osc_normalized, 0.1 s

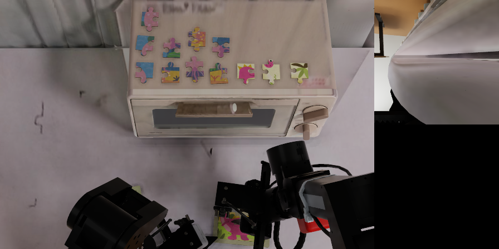R 304 -102 22, 8 50 -86, -98 18 1, 20. L 262 -50 12, 40 -84 -37, 90 43 1, 0. Camera 7 3 1112, 41 -1 -91, -3 -100 0

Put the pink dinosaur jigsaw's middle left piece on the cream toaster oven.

[0.000, 0.000, -0.004, 0.000, 0.000, 0.000, 0.52, 0.000, 0.000, 0.000, 0.000, 0.000, 0.000, 1.00]
